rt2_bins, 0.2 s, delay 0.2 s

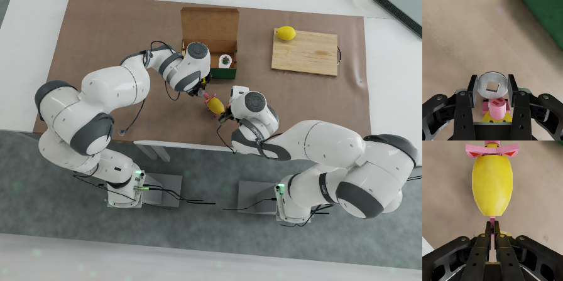R 283 -50 77, 21 24 -95, 74 -67 0, 7. L 391 81 74, 4 2 -100, 74 -68 2, 42. Camera -141 -8 1182, 26 1 -97, 8 -100 1

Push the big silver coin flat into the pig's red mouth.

0 128 128 128 128 128 128 255 128 128 128 128 128 128 250
